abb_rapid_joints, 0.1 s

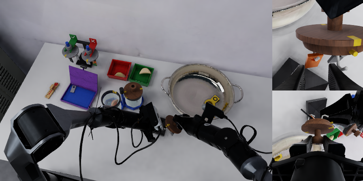R joints 21 80 -37 57 19 -14, 297 -114 114, 47 49 -74, 2 83 56, 26. L joints -36 108 -49 64 -33 -51, 281 -55 68, 22 -78 -59, -90 -40 19, 24. Camera 22 -10 796, 47 10 -88, 20 -98 0
T_ROB_R: MoveAbsJ [21.1,80.3,-36.6,56.5,18.9,-14.1], vmax, fine, tool0;
T_ROB_R: g_MoveTo 25.8;
T_ROB_L: MoveAbsJ [-36.1,108.1,-48.6,63.7,-33.0,-51.3], vmax, fine, tool0;
T_ROB_L: g_MoveTo 24.1;

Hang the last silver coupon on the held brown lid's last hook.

T_ROB_R: g_MoveTo 0.0;
T_ROB_L: MoveAbsJ [-32.5,102.2,-42.1,66.5,-35.0,-50.9], vmax, fine, tool0;
T_ROB_L: g_MoveTo 24.0;
